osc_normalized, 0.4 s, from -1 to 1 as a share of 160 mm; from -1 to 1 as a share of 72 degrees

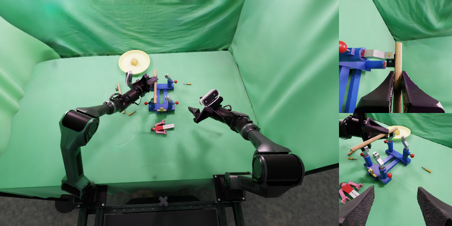R 325 -180 151, 65 57 -51, 66 -75 0, 69. L 480 9 128, 64 -75 -17, 0 -22 98, 12. Camera -89 -36 883, 45 -2 -89, -3 -100 1

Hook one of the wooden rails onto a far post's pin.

[0.000, 0.000, 0.000, 0.000, 0.000, 0.000, -0.39, 0.011, -0.003, -0.003, 0.000, 0.000, 0.000, 0.99]
